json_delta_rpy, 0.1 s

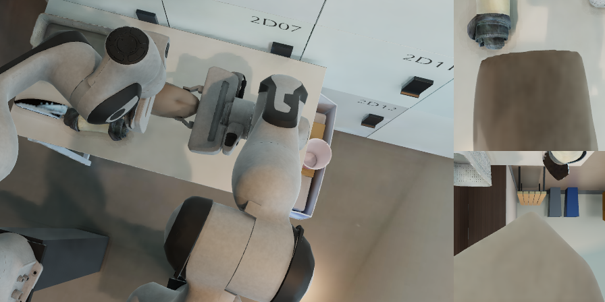R 464 -111 215, 0 100 0, -100 0 0, 49. L 460 -46 272, 0 0 -100, 100 0 0, 76. Camera 209 -278 1346, 15 4 -99, 25 -97 0

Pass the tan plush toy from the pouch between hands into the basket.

{"right": {"grip": 0.57}, "left": {"position": {"x": -0.1, "y": 0.0, "z": -3.2}, "grip": 1.00}}
